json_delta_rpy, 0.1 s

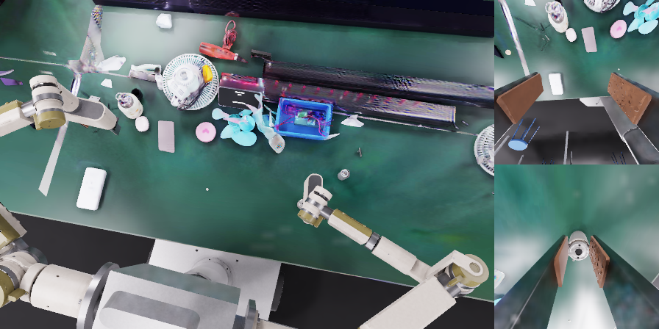R 381 -288 64, 0 1 -100, -99 -17 0, 26. L 413 355 368, 1 -3 -100, 1 -100 3, 84. Camera 205 -121 1420, 19 5 -98, 25 -97 0

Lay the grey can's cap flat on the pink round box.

{"right": {"position": {"x": 0.1, "y": 0.1, "z": 1.2}, "grip": 0.28}, "left": {"position": {"x": 1.1, "y": -20.5, "z": -9.3}, "rotation": {"roll": -2.6, "pitch": -0.3, "yaw": 0.6}, "grip": 0.89}}
